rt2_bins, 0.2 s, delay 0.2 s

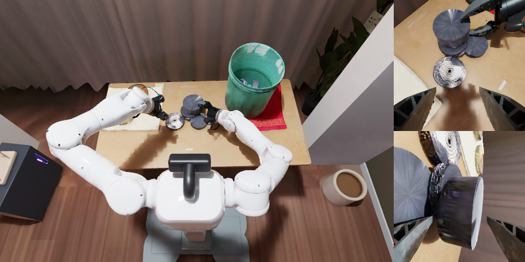R 581 -32 80, 59 69 -41, 31 28 91, 76. L 471 154 200, 30 -36 -89, -76 -65 0, 58. Camera -191 -34 1238, 47 1 -88, 0 -100 -2

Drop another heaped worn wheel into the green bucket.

0 129 129 127 128 128 128 144 128 128 128 128 128 128 71
